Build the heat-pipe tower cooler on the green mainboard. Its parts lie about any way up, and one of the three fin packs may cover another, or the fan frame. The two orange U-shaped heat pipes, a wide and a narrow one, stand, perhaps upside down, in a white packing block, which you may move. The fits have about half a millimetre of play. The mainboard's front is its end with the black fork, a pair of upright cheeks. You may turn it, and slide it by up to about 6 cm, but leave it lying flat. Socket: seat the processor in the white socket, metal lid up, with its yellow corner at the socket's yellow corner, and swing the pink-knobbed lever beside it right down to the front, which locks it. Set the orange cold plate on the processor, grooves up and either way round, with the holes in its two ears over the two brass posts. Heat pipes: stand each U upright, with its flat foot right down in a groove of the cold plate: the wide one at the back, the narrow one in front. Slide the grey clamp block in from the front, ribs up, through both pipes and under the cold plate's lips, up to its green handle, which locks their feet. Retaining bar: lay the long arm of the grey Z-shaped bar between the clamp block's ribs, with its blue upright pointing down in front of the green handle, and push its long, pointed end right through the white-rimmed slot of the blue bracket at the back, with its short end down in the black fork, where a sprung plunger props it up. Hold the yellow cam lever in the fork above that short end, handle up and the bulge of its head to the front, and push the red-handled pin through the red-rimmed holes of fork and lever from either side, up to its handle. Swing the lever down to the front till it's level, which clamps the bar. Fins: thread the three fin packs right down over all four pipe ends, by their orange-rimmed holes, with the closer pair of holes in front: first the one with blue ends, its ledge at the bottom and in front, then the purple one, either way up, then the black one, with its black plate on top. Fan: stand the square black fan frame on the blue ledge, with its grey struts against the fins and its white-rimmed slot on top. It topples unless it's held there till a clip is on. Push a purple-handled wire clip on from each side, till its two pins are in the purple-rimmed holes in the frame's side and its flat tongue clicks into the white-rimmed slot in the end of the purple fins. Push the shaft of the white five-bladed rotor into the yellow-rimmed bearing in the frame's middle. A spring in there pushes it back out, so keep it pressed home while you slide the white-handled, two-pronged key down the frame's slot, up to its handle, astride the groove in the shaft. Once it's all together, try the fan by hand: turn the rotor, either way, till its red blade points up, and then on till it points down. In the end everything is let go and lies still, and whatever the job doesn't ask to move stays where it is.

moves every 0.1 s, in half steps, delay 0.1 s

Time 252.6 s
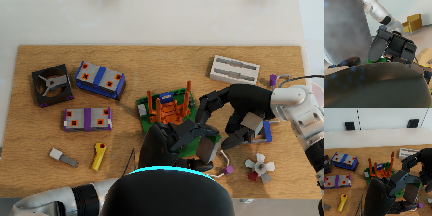C568 R519672311426495433435531570048e567651277 L519676306598515514505416555063e447669275

R498498501500500500460
R500498503500500500470
R500498503500502500476
R500498503502502499476
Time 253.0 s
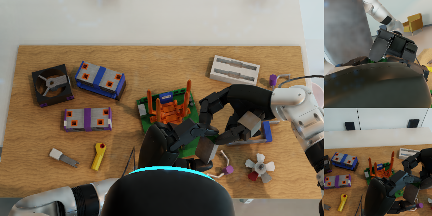C568 R519672311426495433435531569029e567651277 L519676306598515514505416555063e447669275

R500498503500500500476
hold
hold
hold
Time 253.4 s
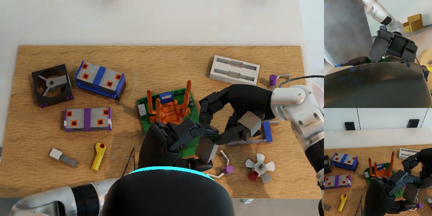C568 R519672311426494433435531569029e567651277 L519676306598515514505416555063e447669275

hold
L500500500500500500525
L500500500500500500525
L500502500500500500520
